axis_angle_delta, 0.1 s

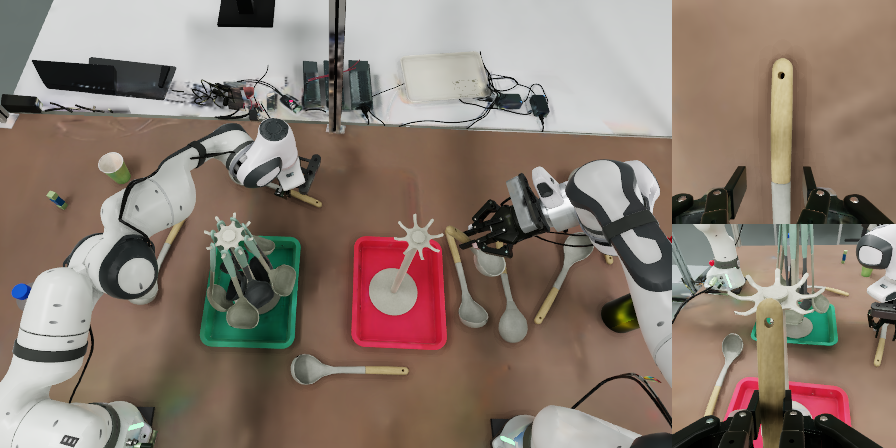R 408 -299 377, -12 78 -62, 99 14 -2, 21. L 703 131 56, 11 -3 -99, -94 32 -11, 50. Camera 25 -16 1267, 42 0 -91, 4 -100 2

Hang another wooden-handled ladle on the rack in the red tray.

right position: -0.2 0.8 -0.5; rotation: -0.65 -0.55 -0.51 0.3; gripper: 0.0
left position: 0.0 -0.2 -1.8; gripper: 5.1
